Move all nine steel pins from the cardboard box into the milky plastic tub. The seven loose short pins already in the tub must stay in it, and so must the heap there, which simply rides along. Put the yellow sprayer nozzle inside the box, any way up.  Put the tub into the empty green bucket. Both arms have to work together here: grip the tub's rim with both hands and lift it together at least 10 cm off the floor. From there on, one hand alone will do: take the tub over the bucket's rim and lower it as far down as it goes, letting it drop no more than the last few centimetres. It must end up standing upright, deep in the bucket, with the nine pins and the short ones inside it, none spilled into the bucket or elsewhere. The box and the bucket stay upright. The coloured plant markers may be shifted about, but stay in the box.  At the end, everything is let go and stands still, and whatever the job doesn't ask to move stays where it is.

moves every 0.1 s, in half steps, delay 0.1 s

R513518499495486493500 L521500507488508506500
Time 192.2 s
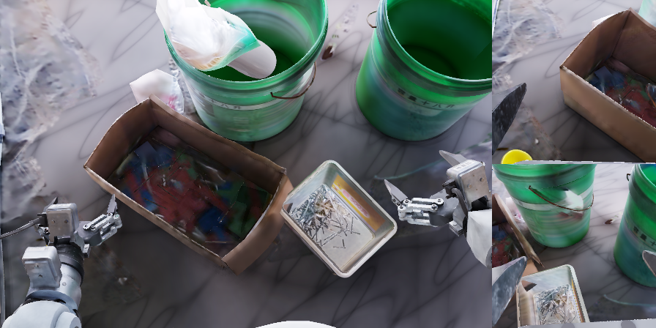C571 R567706322463557573589499546102e600657177 L430742320497556583600497505101e431688167

R526536496491474488500 L540498513475516511500
R544548498489470483500 L552482524475520511500
R544550498489470485500e583456560 L553480526477520511500e272446639
R544548498489470485500e578456565 L550488522474526517500e259406687
R542550495489468485500 L553494518472528516500e314394708
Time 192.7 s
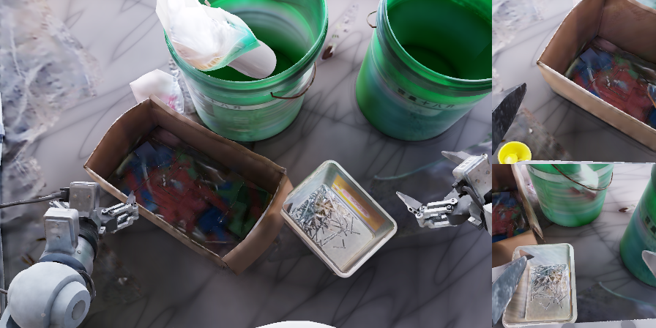C571 R572715321453566559575494566102e616651188 L441742322503573568600503493101e405684188

R542550497491468488500 L547490521472528516500e373392707
R542548497492468490500 L541488526476528515500
R540550495492466492500 L543490526477528511500
R540548497494466492500 L540492523475528511500e478384669
R541550499493466494500 L537490529477528509500e497374666
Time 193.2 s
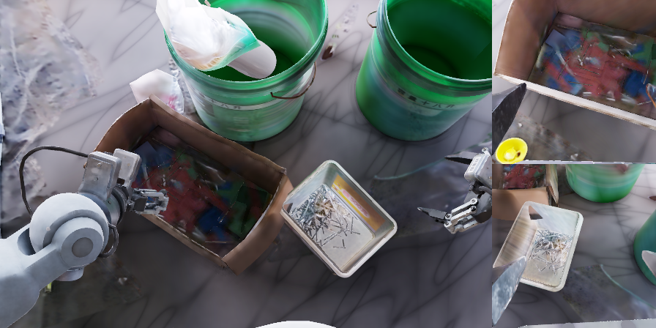C571 R581726320444574537549494587102e630643206 L455741325510589545595505468101e379659235

R542550497493466496500 L537490529478526507500
R544548498495466497500 L533492528477526509500
R542548497494466499500 L535494528478526507500e559360636
R527530500496482499500 L509496525488516506500
R527528500496486499500 L483498519501504506500
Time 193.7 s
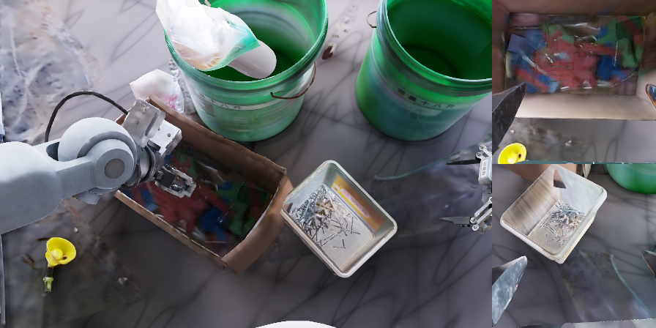C571 R589737319437576516521497598102e637639227 L468739330516596522585498447101e385630270

R522528495497478503500 L488504499e511464517
R527528500498480502500 Le516454522
R520520501498490500500
R515516499498490500500
R512514501498488502500 Le518462520
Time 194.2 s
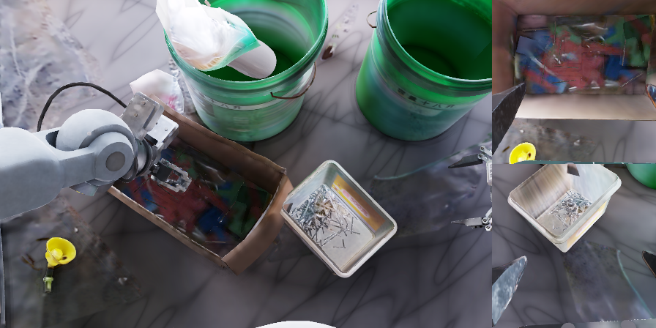C571 R593742318434575505506498600102e639638239 L466740331514597522584500446101e388621274

R514512503498490500500 Le525446526
R514512501500492500500 L495498503
R512510501500492500500 L496502499
R512512501498492500500 Le526456522
R508512500500492502500 Le533446526
